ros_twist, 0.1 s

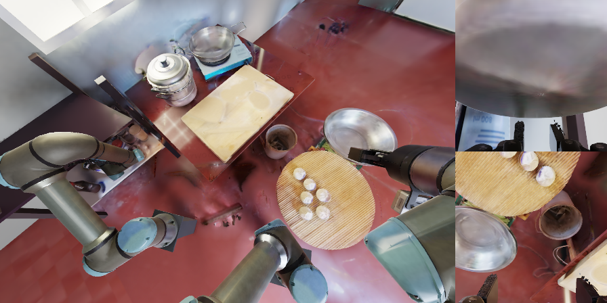R 373 -360 605, 50 -2 -87, -1 100 -2, 70. L 260 983 125, -6 84 -54, -100 -8 0, 25. Camera 158 -78 1029, 34 17 -93, 22 -97 -10

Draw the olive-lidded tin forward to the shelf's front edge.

right_twist: {linear: {x: -0.018, y: 0.119, z: -0.040}, angular: {x: 0.01, y: -0.09, z: 0.22}}
right_gripper: {position: 0.060}
left_twist: {linear: {x: -0.007, y: 0.075, z: -0.061}, angular: {x: -0.28, y: 0.00, z: 0.04}}
left_gripper: {position: 0.025}
